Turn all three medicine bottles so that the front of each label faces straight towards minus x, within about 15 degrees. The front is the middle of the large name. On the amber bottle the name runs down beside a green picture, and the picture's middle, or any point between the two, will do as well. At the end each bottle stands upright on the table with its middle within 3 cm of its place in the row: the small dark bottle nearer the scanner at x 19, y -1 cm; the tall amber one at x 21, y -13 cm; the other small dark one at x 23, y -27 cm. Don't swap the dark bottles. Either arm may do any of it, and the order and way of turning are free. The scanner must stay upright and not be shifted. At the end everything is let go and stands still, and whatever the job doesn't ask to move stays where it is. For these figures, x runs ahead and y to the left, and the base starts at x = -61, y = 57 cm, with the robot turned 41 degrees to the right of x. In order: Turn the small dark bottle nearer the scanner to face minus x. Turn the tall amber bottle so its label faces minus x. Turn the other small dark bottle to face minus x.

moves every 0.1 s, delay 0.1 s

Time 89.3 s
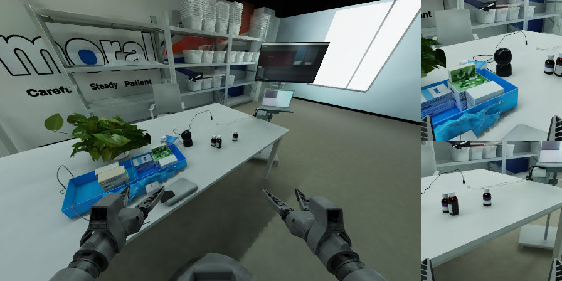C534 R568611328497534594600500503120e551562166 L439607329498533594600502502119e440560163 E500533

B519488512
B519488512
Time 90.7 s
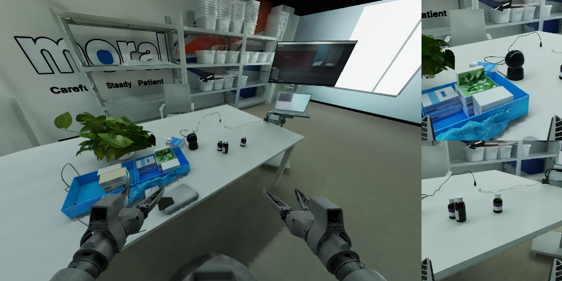C534 R568611328497534594600500503120e551562166 L439607329498533594600502502119e440560163 E500533

B518488513
B518488513
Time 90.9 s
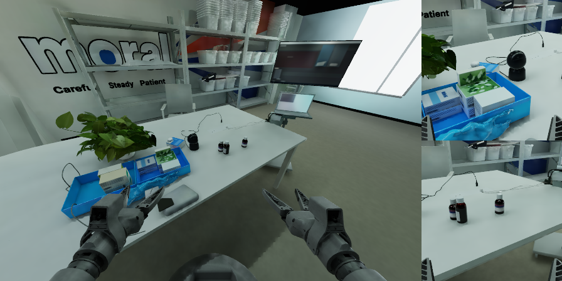C534 R568611328497534594600500503120e551562166 L439607329498533594600502502119e440560163 E500533

B519487513
B519487513
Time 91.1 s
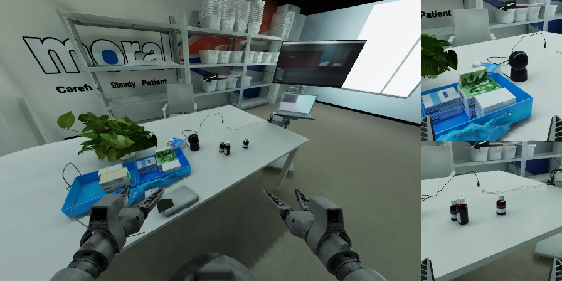C534 R568611328497534594600500503120e551562166 L439607329498533594600502502119e440560163 E500533

B519487513
B519488513
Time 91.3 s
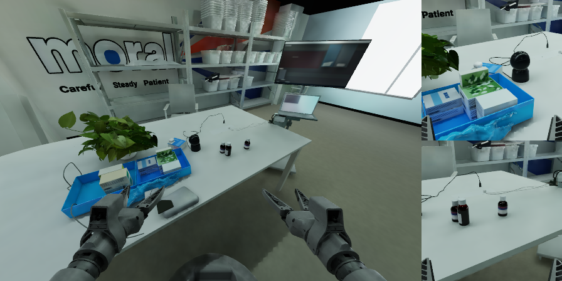C534 R568611328497534594600500503120e551562166 L439607329498533594600502502119e440560163 E500533

B518488513
B518488512
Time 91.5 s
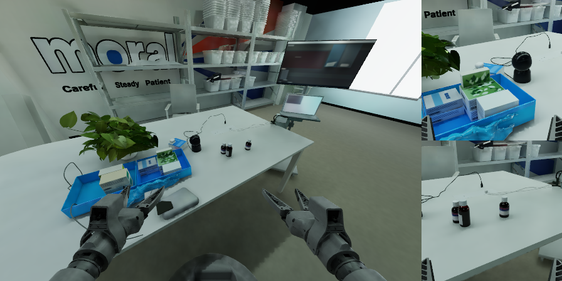C534 R568611328497534594600500503120e551562166 L439607329498533594600502502119e440560163 E500533

B518488512
B518488513
